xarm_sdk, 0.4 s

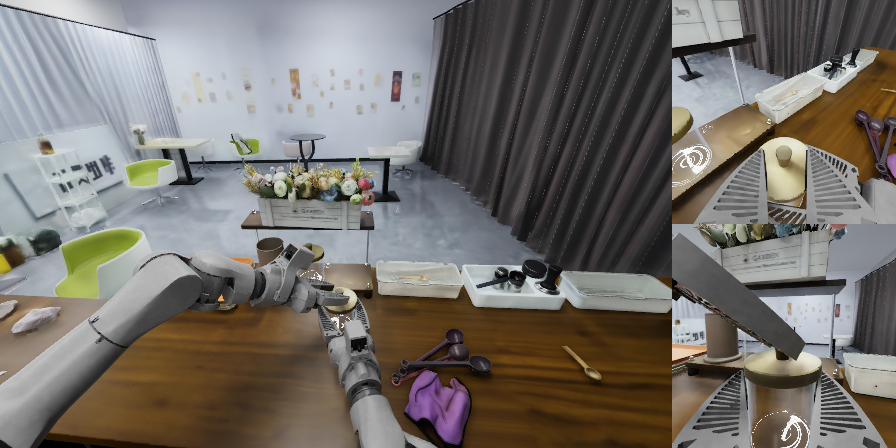R 598 24 79, 98 19 -5, 19 -98 0, 94. L 588 29 134, 52 -63 -58, -77 -64 0, 52. Base. Camera 54 22 609, 89 1 -46, 0 -100 -2
right.set_servo_cartesian([597.8, 24.5, 79.3, 178.0, -87.4, 13.1])
right.set_gripper_position(665)
left.set_servo_cartesian([587.9, 29.2, 133.8, 179.6, -54.9, -50.0])
left.set_gripper_position(368)
base.move(0.0, 0.0, 0.0)

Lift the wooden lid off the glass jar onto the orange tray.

right.set_gripper_position(614)
left.set_servo_cartesian([590.3, 26.9, 131.6, 179.6, -54.9, -50.0])
left.set_gripper_position(371)
base.move(-0.1, 0.0, 0.0)
